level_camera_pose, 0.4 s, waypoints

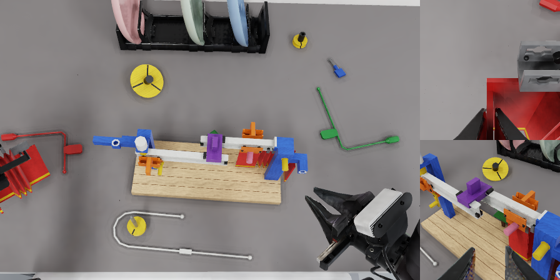R 195 581 171, -62 39 68, 76 12 64, 20. L -391 688 224, -44 85 30, 76 18 62, 4. Camera 853, 4 91 42, 100 -4 0
R549645293438539568576512564020 L402672306456585530576518562004

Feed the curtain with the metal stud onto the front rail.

R549645293438539568576512564019 L413676307463580547588513546000
